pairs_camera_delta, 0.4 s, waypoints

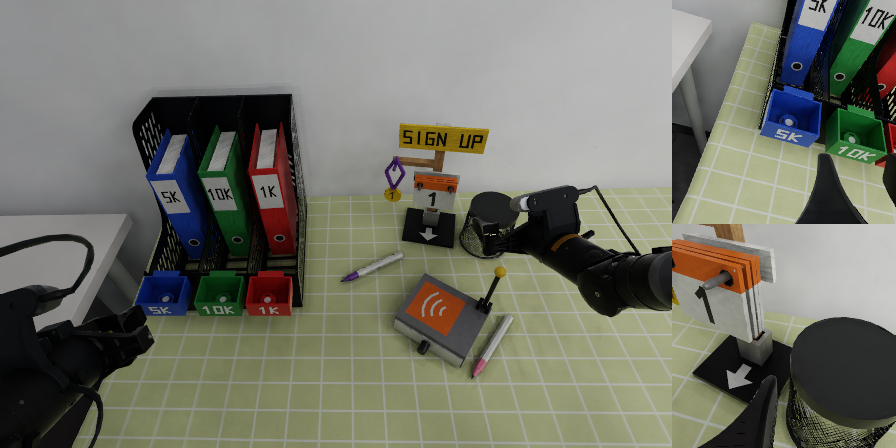R 292 -10 648, -19 -37 91, 97 -21 12, 99. L -248 112 435, 2 -24 97, 96 -28 -9, 32. Camera 591, -5 -67 -74

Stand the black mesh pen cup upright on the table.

R: position x=-7 y=-14 z=+33 rotation rx=+0.1 ry=+0.3 rz=+0.0 grip=+1 | L: grip=-1
